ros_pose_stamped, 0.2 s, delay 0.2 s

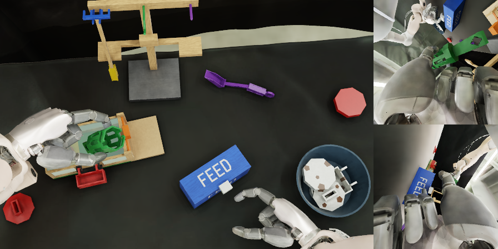R 276 -120 62, 11 94 -33, -91 22 34, 61, tips -54 -63 202, -52 -137 201, -22 -78 97, -3 -80 91, 16 -86 80. L 426 140 240, -19 -79 -58, 97 -24 0, 41, tips -47 72 197, -46 125 198, -25 79 98, -3 80 93, 15 86 83. Camera 169 10 1055, 32 -4 -95, -12 -99 0
right_pose: {position: {x: 0.2765, y: -0.1202, z: 0.0619}, orientation: {x: -0.422, y: 0.698, z: 0.459, w: 0.353}}
right_gripper: {position: 0.0606}
right_thumb: {thumb_x: -0.0540, thumb_y: -0.0626, thumb_z: 0.2018}
right_index: {index_x: -0.0516, index_y: -0.1368, index_z: 0.2013}
right_middle: {middle_x: -0.0218, middle_y: -0.0784, middle_z: 0.0975}
right_ring: {ring_x: -0.0026, ring_y: -0.0799, ring_z: 0.0909}
right_little: {little_x: 0.0157, little_y: -0.0856, little_z: 0.0803}
left_pose: {position: {x: 0.4255, y: 0.1402, z: 0.2402}, orientation: {x: 0.699, y: 0.549, z: -0.361, w: 0.283}}
left_gripper: {position: 0.0412}
left_thumb: {thumb_x: -0.0474, thumb_y: 0.0724, thumb_z: 0.1971}
left_index: {index_x: -0.0459, index_y: 0.1252, index_z: 0.1980}
left_middle: {middle_x: -0.0247, middle_y: 0.0786, middle_z: 0.0976}
left_ring: {ring_x: -0.0029, ring_y: 0.0802, ring_z: 0.0935}
left_little: {little_x: 0.0150, little_y: 0.0855, little_z: 0.0829}

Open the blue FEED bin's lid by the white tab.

right_pose: {position: {x: 0.2919, y: -0.0999, z: 0.0593}, orientation: {x: -0.427, y: 0.701, z: 0.458, w: 0.342}}
right_gripper: {position: 0.0597}
left_pose: {position: {x: 0.4255, y: 0.1404, z: 0.2400}, orientation: {x: 0.698, y: 0.549, z: -0.361, w: 0.283}}
left_gripper: {position: 0.0231}
left_thumb: {thumb_x: -0.0475, thumb_y: 0.0722, thumb_z: 0.1971}
left_index: {index_x: -0.0458, index_y: 0.1249, index_z: 0.1980}
